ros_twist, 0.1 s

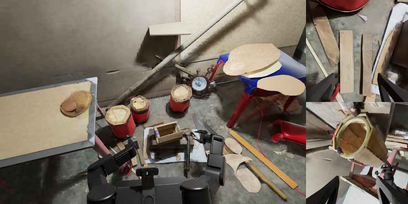R 487 -376 287, 50 73 -47, -86 35 -37, 54. L 472 151 183, 44 6 -90, 28 -96 7, 64. Camera -94 -33 1430, 65 -1 -76, -5 -100 -3

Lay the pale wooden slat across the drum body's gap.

right_twist: {linear: {x: 0.000, y: 0.000, z: 0.000}, angular: {x: 0.00, y: 0.00, z: 0.00}}
right_gripper: {position: 0.055}
left_twist: {linear: {x: -0.009, y: 0.057, z: -0.139}, angular: {x: 0.11, y: 0.03, z: 0.08}}
left_gripper: {position: 0.065}
